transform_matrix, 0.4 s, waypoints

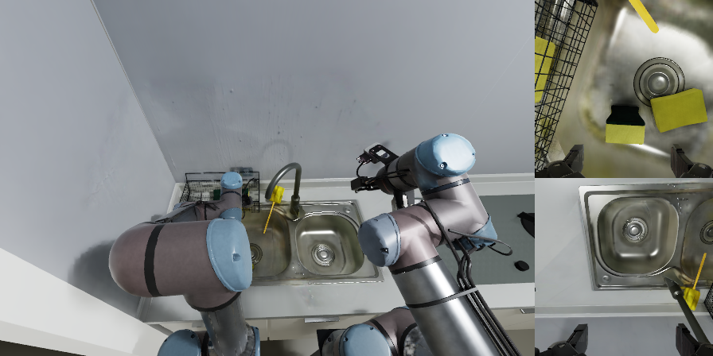R 368 -306 417, 48 -1 -88, 3 100 0, 88. L 474 165 34, -3 13 -99, -94 -34 -2, 88. Camera -62 7 957, 67 -1 -75, -2 -100 -1
right matrix: -0.878 0.026 0.477 0.368 0.024 1.000 -0.010 -0.306 -0.477 0.003 -0.879 0.417; gripper: 0.088
left matrix: 0.336 -0.941 -0.028 0.474 -0.932 -0.337 0.131 0.165 -0.133 -0.018 -0.991 0.034; gripper: 0.088

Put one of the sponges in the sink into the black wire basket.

left matrix: 0.267 -0.963 -0.036 0.470 -0.954 -0.270 0.129 0.177 -0.134 0.000 -0.991 -0.065
